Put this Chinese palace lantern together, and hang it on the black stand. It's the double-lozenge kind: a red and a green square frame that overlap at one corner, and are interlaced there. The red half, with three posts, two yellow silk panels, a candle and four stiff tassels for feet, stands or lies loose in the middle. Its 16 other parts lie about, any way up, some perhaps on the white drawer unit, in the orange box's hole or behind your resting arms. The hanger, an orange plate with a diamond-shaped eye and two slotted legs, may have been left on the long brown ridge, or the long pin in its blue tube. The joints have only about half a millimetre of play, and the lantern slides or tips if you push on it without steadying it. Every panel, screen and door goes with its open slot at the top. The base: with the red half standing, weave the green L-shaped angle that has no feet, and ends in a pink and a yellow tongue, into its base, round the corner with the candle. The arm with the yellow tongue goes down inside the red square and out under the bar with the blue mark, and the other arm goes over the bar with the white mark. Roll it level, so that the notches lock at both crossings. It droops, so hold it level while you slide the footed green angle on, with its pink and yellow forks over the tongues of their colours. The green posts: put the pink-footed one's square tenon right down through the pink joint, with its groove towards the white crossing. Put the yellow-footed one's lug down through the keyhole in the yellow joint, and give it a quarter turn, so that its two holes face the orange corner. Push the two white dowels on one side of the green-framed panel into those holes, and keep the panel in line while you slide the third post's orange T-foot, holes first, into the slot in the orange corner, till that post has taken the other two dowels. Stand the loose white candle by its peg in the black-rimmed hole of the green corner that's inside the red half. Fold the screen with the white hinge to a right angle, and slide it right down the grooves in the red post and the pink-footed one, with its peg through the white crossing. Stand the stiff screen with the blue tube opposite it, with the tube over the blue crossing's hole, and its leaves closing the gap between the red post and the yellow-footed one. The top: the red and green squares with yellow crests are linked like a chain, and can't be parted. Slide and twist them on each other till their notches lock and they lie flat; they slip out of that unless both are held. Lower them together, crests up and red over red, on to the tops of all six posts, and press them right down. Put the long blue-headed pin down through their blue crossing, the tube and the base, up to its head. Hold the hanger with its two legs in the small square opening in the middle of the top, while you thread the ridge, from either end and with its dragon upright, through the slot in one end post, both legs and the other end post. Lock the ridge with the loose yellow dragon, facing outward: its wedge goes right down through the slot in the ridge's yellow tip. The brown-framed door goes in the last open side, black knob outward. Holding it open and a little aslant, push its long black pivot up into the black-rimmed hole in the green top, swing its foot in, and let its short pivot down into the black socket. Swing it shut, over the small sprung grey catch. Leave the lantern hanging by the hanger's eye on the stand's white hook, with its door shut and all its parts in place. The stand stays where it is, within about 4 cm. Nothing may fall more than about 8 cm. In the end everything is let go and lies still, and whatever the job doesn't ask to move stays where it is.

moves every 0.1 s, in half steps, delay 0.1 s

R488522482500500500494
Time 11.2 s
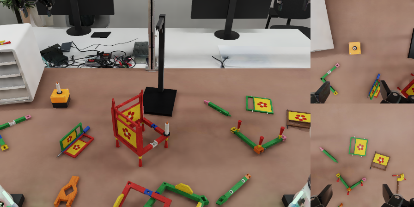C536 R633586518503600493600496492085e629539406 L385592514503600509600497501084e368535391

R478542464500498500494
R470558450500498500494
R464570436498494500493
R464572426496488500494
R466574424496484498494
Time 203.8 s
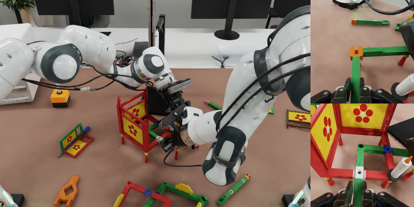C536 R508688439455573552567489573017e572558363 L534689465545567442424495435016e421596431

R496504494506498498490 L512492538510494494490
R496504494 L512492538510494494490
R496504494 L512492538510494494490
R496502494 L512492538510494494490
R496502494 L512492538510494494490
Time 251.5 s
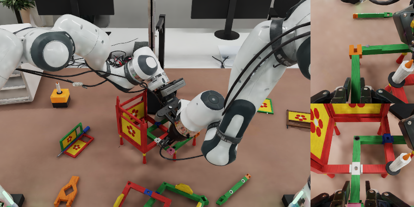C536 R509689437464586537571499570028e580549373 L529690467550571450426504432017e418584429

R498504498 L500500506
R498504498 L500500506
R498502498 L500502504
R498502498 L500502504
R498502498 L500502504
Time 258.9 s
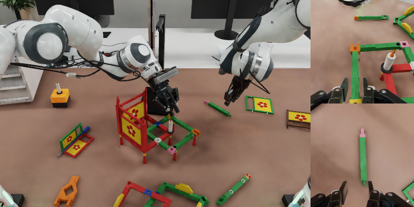C536 R586686502484597520576499565037e605544408 L521680475550571450427504432026e413579430

R512508516
R508506512
R504504508
R500504504
hold
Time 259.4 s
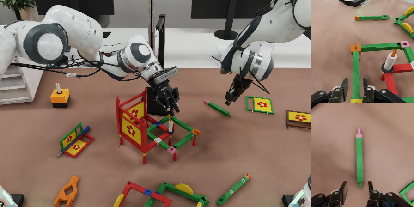C536 R588687504483597520576500565037e605545409 L522680475550571451427504432026e413579430

hold
hold
hold
hold
hold
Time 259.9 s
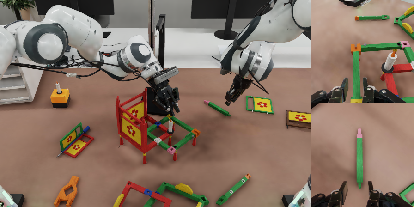C536 R588687505483597520575500566037e605545410 L522680475550571451427504432026e413579430

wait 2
R496518504
R492538510
R490556516498502500500
R492564520
R496554520
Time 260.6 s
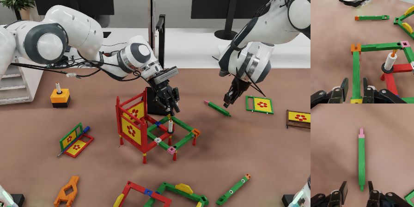C536 R586692505481596519575502566037e603547413 L522680475550571451427504432026e413579430

R498546520
R498536520
R500528518
R500522516
R502518514
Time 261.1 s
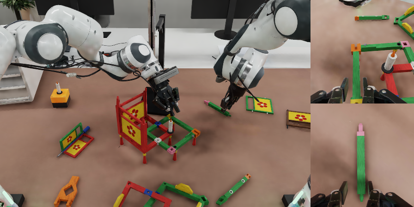C536 R584700507482597517575503566037e599553419 L522680475550571451427504432026e413579430

R502516512
R502516512
R504516512
R504514512
R506508510
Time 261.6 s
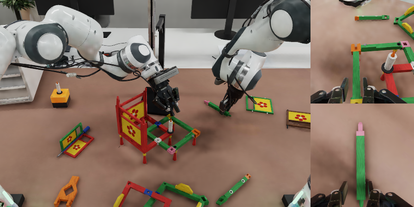C536 R583704508481597517575503566037e598555421 L522680475550571451427504432026e413579430

R506504508
R506500508
R506498506
R506496506
R508496506
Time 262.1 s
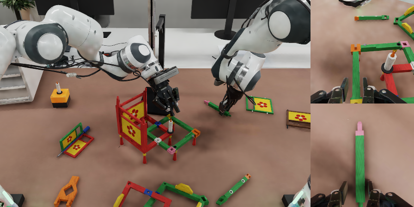C536 R583705508482597517575503566037e597556422 L522680475550571450427504432026e413579430

R506498504
R504498500
hold
hold
R502500496
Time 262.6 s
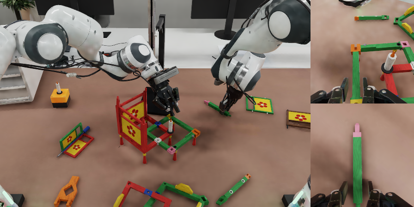C536 R584704509483597519576501565037e597556422 L522680475550571450427504432026e413579430

R502500496
R502500496
R502500496
R502500496
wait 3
R500498498500500500463
R500498500500500500463
R500498500500500500464
R498498500500500500479
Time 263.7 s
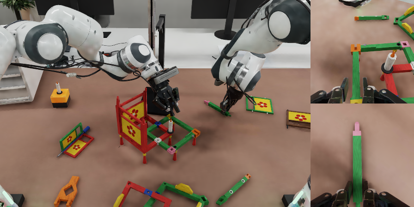C536 R584705509483597519576501565019e597556422 L522680475550571450427504432026e413579430

R498498500500500500484
R498498500500500500484
R498498500500500500484
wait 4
R500478500
R500458500
R500438500
R498426494
R498440486
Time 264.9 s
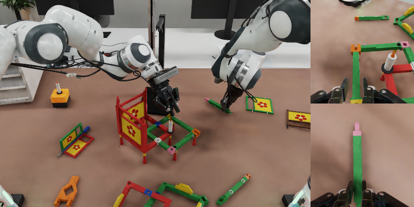C536 R585701511484597521575499566016e597555421 L522680475550571450427504432026e413579430

R498460482
R502480480
R504494482
R504498486
R502498488
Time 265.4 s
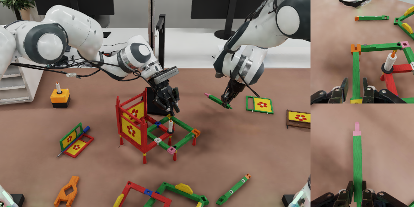C536 R584695510483596521575499566016e599551417 L522680475550571450427504432026e413579430

R500494492
R498494494
R498494496
R500496498
hold
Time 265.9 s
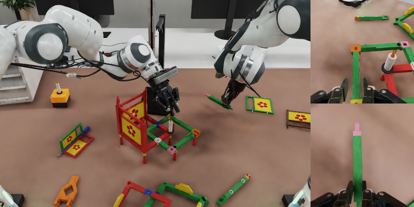C536 R584695509483597519576501565016e599551416 L522680475550571450427504432026e413579430

hold
hold
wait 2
R496480496488508500490 L504474504
R492460492474518500490 L506448508500498500500
R482438484464526502490 L504424508502496498500
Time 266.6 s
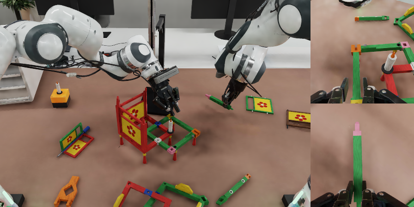C536 R585694507484597516577503564016e600550415 L522679475551570450427504432026e413579430

R468424484462528504490 L500410506506494496500
R456418476462528504490 L488406496510492494500
R450420470462528504490 L474408484512490494500
R442424460462530502490 L454416474516486496500
R436426454462530502490 L440422466520484498500
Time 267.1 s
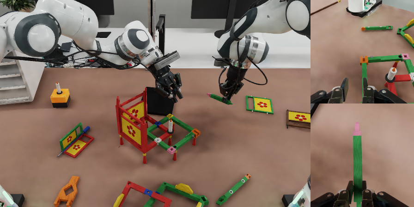C536 R580681499483598491587519546016e602546410 L524662477556570455430510429026e409570426

R434434454466526500490 L424430460522484500500
R436440458470522500490 L414434456524484500500
R440446462474520500490 L408440456524486500500
R442450462476518500490 L402446455524488500500
R440450460476518502490 L396450457522490502500
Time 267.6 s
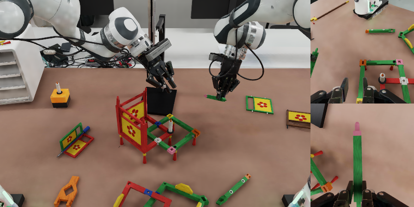C536 R569670487479594472593528525016e604543407 L515647473560573468438518424026e400552414

R436450458476520502490 L394454459522490504500
R448462476484514502490 L416470472516492502500
R442462474484516504490 L412474476514494504500
R436462468482518506490 L408478480514496506500
R424456458478520506490 L398478481514496508500
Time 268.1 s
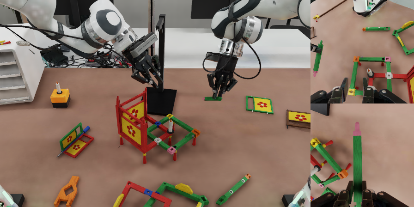C536 R563663477478589460595529512016e605542405 L502639466561576476441523423026e389541400

R434464474484516506490 L416484488514496508500
R430464472484516508490 L406488486512500512500
R426464466480518508490 L396494487512504516500
R418460456476520508490 L382498487510506520500
R432468472484516506490 L402500489508504518500
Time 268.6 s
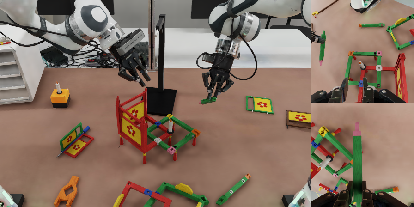C536 R555657468473583451595530498016e606541403 L490635464558579479441523423026e382537392

R428468470484516506490e502500502 L398504491504506520500
R424468466482518508490 L394512491502508524500
R418464456476522508490 L384518493502510528500
R420464452474524510490 L378524503502512530500
R422466450472524510490 L378526509502512530500
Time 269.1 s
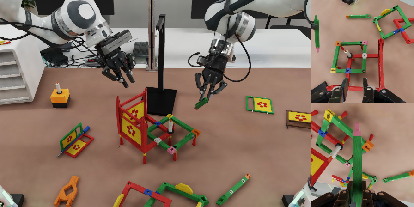C536 R545652458468575443595528485016e606541402 L474636463549584476435516426026e377535388

R424470448472524508490 L380528513502514530500
R426474446472526508490 L386510525500512526500
R426478446472526508490 L394490537500512522500
R430480450474526508490 L406474546500510518500
R428482450470526508490 L432476540504510512500
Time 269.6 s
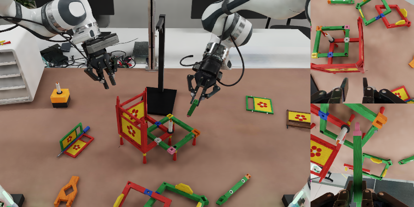C536 R534648447459564435591525468016e606541401 L456639465535589471429504429026e375535389

R426484448468528508490 L458484528504508510500
R426488448466530508490 L474496516506508508500
R428496448464532506490 L482502510506508506500
R444500468474524506490 L482504510506506506500
R448508474474524506490 L482504510506506506500
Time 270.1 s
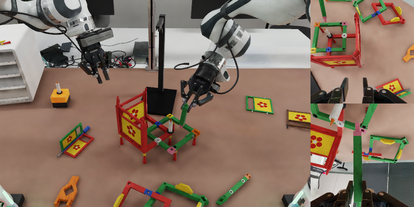C536 R525646435449549430585517450016e605541400 L451636468533589470429503430026e374535389

R450512482474526506490 L486502510504506506500
R452514488474524504490 L492500508
R458524492474524504490 L496498506
R460528500476522504490
R464530504478522504490
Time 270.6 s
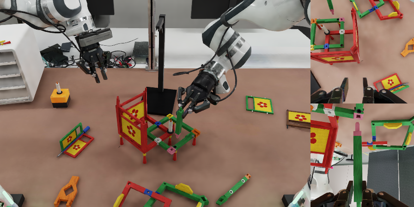C536 R520647429440537429578509438016e604541401 L449636470530591471427502432026e374535389

R468526510484518504490
R470526514486516504490 L502504500
R472524518486516504490
R474524520484518504490
R476526522484518504490
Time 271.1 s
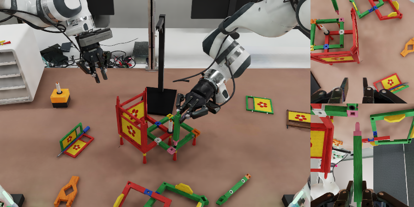C536 R518650427435530430574502433016e601543402 L449636470529591471426502432026e374535389

R478524522490516504490
R480518524494512504490
R480512524498510504490
R478508524498508504490
R478508524498508504490
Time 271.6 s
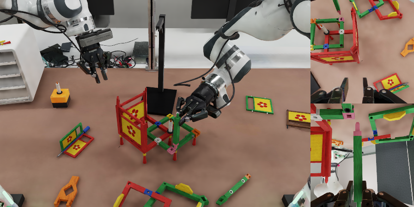C536 R518652426433527431572499430016e599544404 L449637470529591470426502432026e374535390

R478508524498508504490
R482510522500508504490
R486510518
R490510514
R494506508
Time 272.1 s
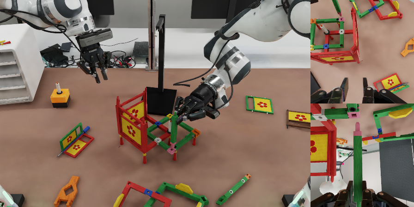C536 R516652429430524433568498427016e598545405 L449637470529591471426502432026e374535390

R496504504
hold
hold
hold
hold
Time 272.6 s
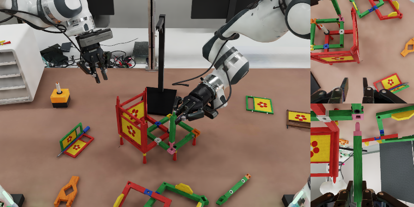C536 R515653430430524433569500427016e597546406 L449637470529591471426502432026e374535390

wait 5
R502498496
R502498496
R502498496
R502498496
R502498496
R502498496
R502498496
R502498496
R502498498
hold
hold
hold
R500502498
R500506498500498498490
R500510500
R500512500502496498490
R500514500
R500514500
R500516500
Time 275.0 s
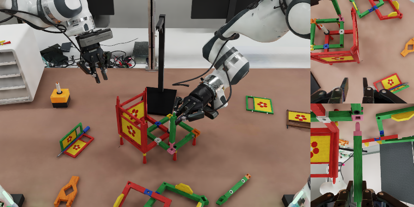C536 R515654429430525434569500427016e598546406 L449637470529591471426502432026e374535390

R500518502
R502520502
R502522502
R502524502
R500526502
R500526502
R500524502
R500522502
R500520502
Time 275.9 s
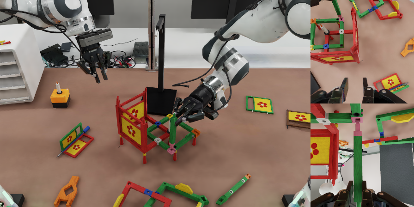C536 R515655429430526434569500427016e597546406 L449637470529591471426502432026e374535390

R498518502
R496512504
R496506506
R496500506
R498500504
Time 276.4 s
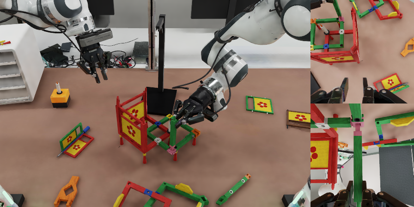C536 R515657429431526433569500428016e596547407 L449637470529591471426502432026e374535390

hold
R502496502
R502494500
R502494500
R502494500
R502494500
R502494500
R504496500
R504500500
R502504500
R502508500
R502512500
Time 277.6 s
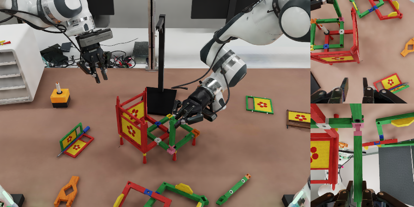C536 R515657430431526433570500428016e595548407 L449637470529591471426502432026e374535390

R502516500
R502520500
R502522500
R500524500
R500524500
R500528500
R500526500
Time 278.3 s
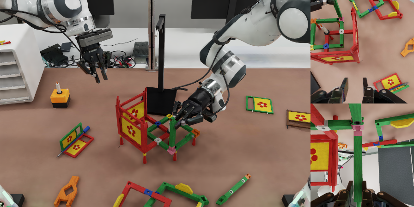C536 R515659429431526432570499429016e594549408 L449637470529591471426502432026e374535390

R500526500
R500526500
R498522500
R498516500
R496508502
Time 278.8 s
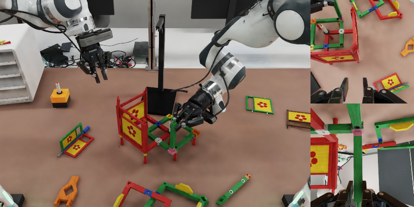C536 R516661429432526432571499429016e593550409 L449637470529591471426502432026e374535390

R496504502
R496504502
R496504502
R496504502
R498504502
R498504502
R498504502
R498504502
R500504502
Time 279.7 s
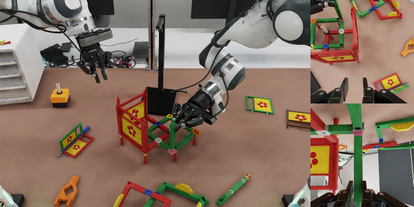C536 R515661429431525432570500429016e593550409 L449636470529591471426502432026e374535390

R502504500
R502504500
R502504500502502500514
R502504500502502500512
R502504500502502500512
R502498496498500500505
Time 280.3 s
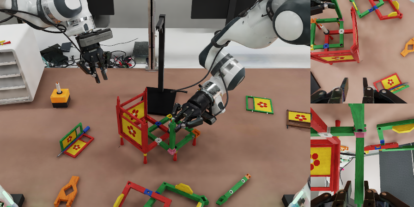C536 R515663430431527433569500428025e592550409 L449636470529591471426502432026e374535390

R502486490
R502482490
R502480492
R502482494
R502486496
